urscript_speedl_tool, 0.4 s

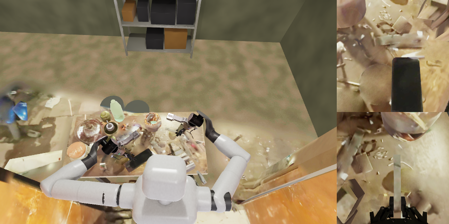R 84 1233 597, -38 91 14, 35 0 94, 13. L -221 1267 432, 38 92 11, 61 -16 -77, 0. Camera 1319, 1 85 53, 100 -2 0

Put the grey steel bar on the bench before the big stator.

speedl(in_tool([0.118, -0.103, 0.085, 0.21, 0.00, -0.49]), a=5) # right
rq_move(231) # right
speedl(in_tool([-0.184, 0.027, -0.057, -0.10, -0.20, -0.05]), a=5) # left
rq_move(255) # left
